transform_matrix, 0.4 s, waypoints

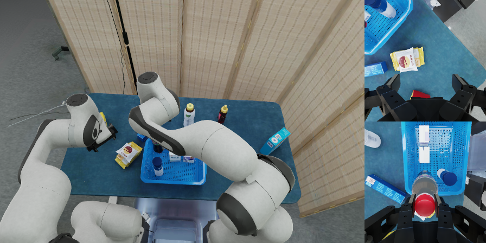R 394 115 360, 0 -1 -100, -100 0 0, 29. L 320 346 314, 0 -1 -100, -71 70 0, 85. Camera -109 -13 1206, 54 1 -84, 5 -100 2
right matrix: 0.004 -1.000 0.000 0.394 -1.000 -0.004 -0.007 0.115 0.007 0.000 -1.000 0.360; gripper: 0.029
left matrix: -0.700 -0.714 -0.002 0.320 -0.714 0.700 -0.006 0.346 0.006 -0.003 -1.000 0.314; gripper: 0.085

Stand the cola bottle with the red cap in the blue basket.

right matrix: 0.004 -1.000 -0.001 0.395 -1.000 -0.004 -0.006 0.115 0.006 0.001 -1.000 0.288; gripper: 0.000
